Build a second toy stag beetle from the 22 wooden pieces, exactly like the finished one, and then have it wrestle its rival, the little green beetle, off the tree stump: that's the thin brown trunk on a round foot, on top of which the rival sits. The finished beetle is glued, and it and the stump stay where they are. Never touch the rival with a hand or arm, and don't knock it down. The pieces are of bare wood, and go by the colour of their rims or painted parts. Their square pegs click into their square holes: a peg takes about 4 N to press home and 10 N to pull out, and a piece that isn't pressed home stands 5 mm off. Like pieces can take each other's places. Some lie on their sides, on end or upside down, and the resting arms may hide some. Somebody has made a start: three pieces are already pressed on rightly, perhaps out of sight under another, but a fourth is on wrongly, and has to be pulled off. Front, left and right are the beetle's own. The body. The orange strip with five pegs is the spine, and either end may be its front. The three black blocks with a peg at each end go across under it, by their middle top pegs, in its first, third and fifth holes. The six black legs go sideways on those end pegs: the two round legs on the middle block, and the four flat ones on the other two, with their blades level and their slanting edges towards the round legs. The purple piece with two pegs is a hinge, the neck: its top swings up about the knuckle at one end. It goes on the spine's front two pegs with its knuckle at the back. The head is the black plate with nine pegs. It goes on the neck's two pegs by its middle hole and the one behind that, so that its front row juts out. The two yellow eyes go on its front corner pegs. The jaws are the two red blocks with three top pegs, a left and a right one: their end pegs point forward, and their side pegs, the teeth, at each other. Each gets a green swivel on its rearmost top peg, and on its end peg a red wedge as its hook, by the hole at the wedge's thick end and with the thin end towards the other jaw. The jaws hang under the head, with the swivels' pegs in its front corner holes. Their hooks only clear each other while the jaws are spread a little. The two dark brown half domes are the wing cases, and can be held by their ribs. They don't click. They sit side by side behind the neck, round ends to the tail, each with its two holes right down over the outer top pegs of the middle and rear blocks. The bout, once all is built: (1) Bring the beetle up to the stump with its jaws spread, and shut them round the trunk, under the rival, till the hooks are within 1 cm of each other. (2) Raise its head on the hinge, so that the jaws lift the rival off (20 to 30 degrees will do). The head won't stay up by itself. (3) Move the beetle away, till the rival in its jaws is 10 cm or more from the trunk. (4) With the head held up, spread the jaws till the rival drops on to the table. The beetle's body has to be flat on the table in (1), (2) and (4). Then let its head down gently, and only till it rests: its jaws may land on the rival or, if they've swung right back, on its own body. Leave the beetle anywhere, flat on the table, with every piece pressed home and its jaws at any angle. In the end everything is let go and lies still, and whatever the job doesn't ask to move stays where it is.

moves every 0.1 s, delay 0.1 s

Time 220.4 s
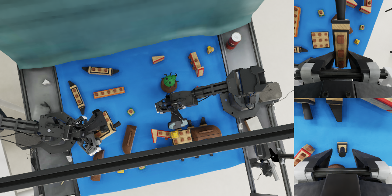C578 R525842309501600502403501477054 L445786267534594498546482413031

R503512501 L501506500
R503512502 L501506499
R503513501 L501506500
R503513501 L501506500
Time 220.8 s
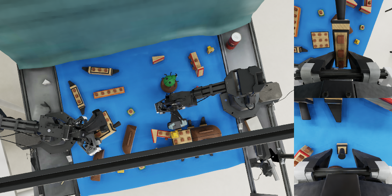C578 R525844309501600502403501477054 L445786267534594498546482413031

R504513500 L501505500
R504513501500499499500 L501506500
R504512501 L501506500
R504511501 L501506500
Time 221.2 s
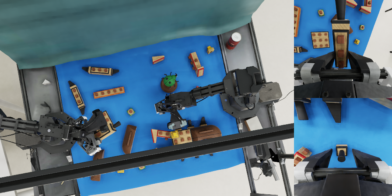C578 R525846309500600502403500477054 L445786267534594498546482413031

R503510500 L501506500
R503509501 L501506500
R504507501 L501506500
R504506500 L501506500
